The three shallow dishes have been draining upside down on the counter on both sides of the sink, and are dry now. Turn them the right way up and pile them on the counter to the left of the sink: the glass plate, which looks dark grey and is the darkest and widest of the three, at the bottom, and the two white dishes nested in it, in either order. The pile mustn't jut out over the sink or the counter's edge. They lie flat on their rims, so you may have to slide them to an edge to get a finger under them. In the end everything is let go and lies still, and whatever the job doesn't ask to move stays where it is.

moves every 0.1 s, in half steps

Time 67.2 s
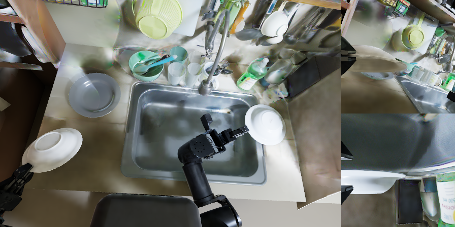C567 R610709321591515539513401506039e558680231 L410679274550504586534591476004e395633164

L530492555490500485498
L528492561488500483498
L530490557490500485498
L532490557490500485498
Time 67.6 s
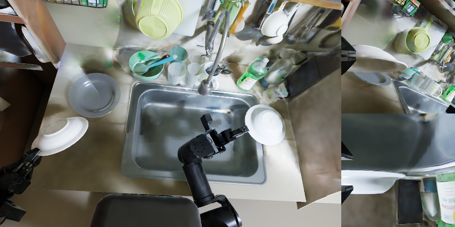C567 R610709321591515539513401506039e558680231 L414677287549505587545584470004e390634170

L532488561488498483498
L532488559490500485498
L532488557490500485498
L530488563490500483498
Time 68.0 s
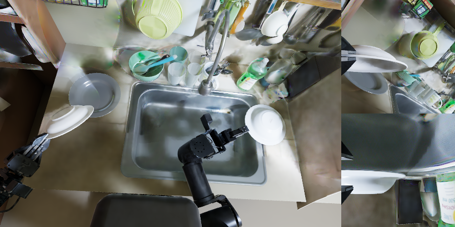C567 R610709321591515539513401506039e558680231 L418675300546506588556575465004e386636177

L532486557492500485498e489526535
L532486559493500487498e492528537
L530482563490498483498
L530480561492500485498
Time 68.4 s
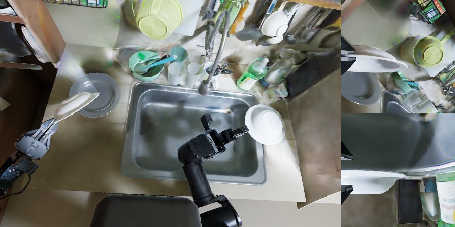C567 R610709321591515539513401506039e558680231 L422672312544507589566565462004e383640184

L523488532485500469498
L513494507475500450498
L508500497467498431498
L506500497460496420498e521522486
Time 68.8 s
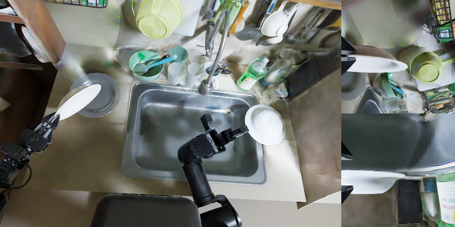C567 R610709321591515539513401506039e558680231 L424671315545507589584531455004e383642187

L510500497457496416498e522522484
L508490499461494413498
L504488502461494415498
L504490500460496418498
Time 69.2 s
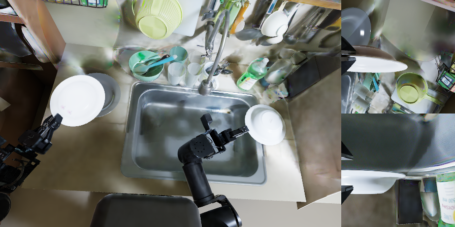C567 R610709321591515539513401506039e558680231 L424673315545508589579450465004e386645184

L504488500462496417498
L502490500461494415498e516520496
L500494502467494429498e518524496
L496490504474494442498
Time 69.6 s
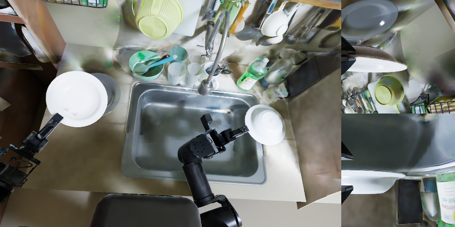C567 R610709321591515539513401506039e558680231 L425672315545508589538408489004e388648185

L503510526474494464498
L511532547474494483498
L514518535487498493498
L518518536487500493498
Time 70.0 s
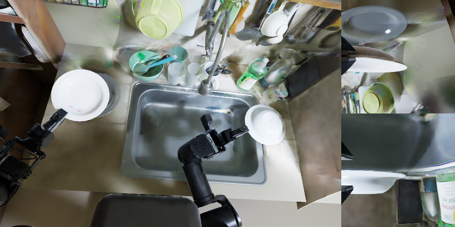C567 R610709321591515539513401506039e558680231 L427677321543518588525404507004e386650191

L517530545479496490498
L514518535485498493498
L513512531489498495498
L509518531489498493498e505522534
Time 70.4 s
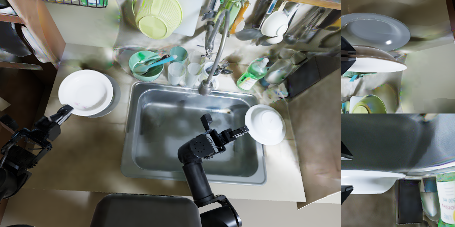C567 R610709321591515539513401506039e558680231 L429683328542528586520404521004e385653199

L511518529489498493498
L508510523493498495498
L508508517498500496498
L505510514498500498498
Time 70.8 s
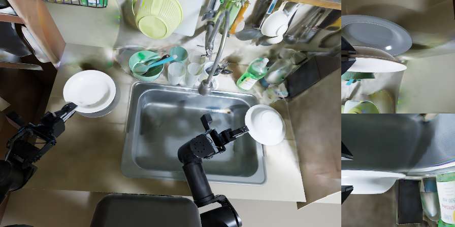C567 R610709321591515539513401506039e558680231 L430687331543532585517405527004e386656203

L503510512498500498498
L503506512498500498498
L503506510
L503506510500498498498
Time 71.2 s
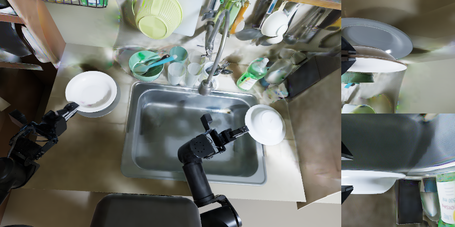C567 R610709321591515539513401506039e558680231 L431689333543534584516406530004e386657205

L501508510498498498498
L503502506
L502496504
L500494504
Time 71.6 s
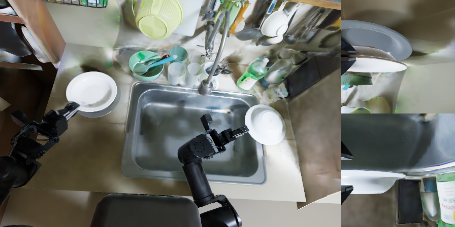C567 R610709321591515539513401506039e558680231 L431691334542535584515406532004e387657206

L502494504
L502496502
L500496502
hold
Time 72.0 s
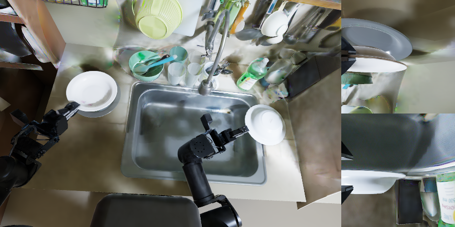C567 R610709321591515539513401506039e558680231 L431690334542534584515406531004e387657206

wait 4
L500506502
L500510504
L500514504
L502512504
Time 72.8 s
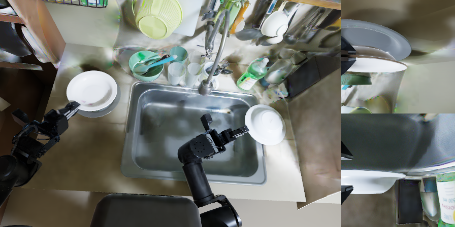C567 R610709321591515539513401506039e558680231 L431691335542534584516406530004e387658207

L502514502
L502514502
L502514504
L502514504
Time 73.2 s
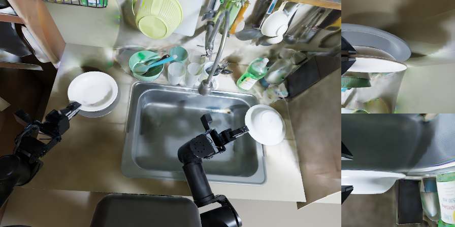C567 R610709321591515539513401506039e558680231 L431694336542534584516406530004e388659208

L502512504
L502514502
L504514504
L502514502
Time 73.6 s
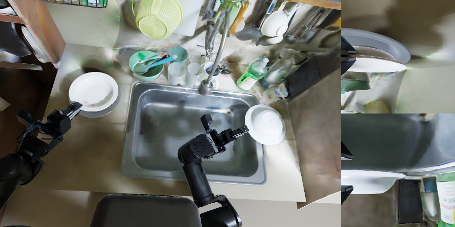C567 R610709321591515539513401506039e558680231 L431696336542534584516406530004e388659209

L502512502
L502514502
L502512502
L502512500
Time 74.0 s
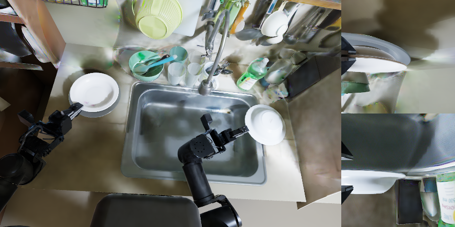C567 R610709321591515539513401506039e558680231 L431698337542534584516406530004e389660210

L502514500
L502512498
L502514498
L502518496
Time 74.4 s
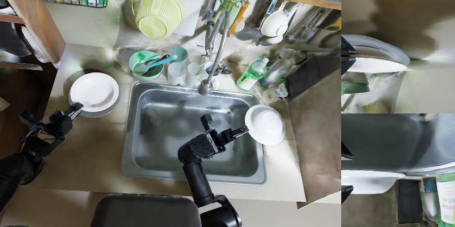C567 R610709321591515539513401506039e558680231 L431699337542533584515406529004e389661210

L502518496
L502522496
L501526494
L500500500500500500498
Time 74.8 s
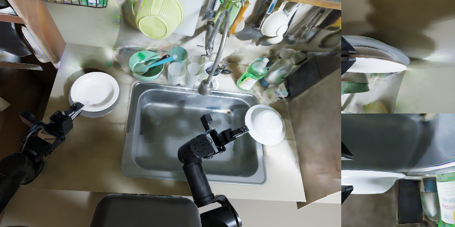C567 R610709321591515539513401506039e558680231 L432700338542532585515405528004e390661211

L500500500
hold
L500504498
L500504498
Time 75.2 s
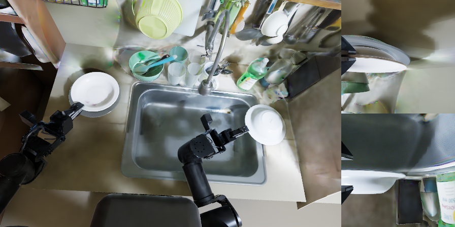C567 R610709321591515539513401506039e558680231 L432700338542532585515405528004e389661211

L500504498496500500516
L500502498494500501516
L495496490496500500513
L488492481
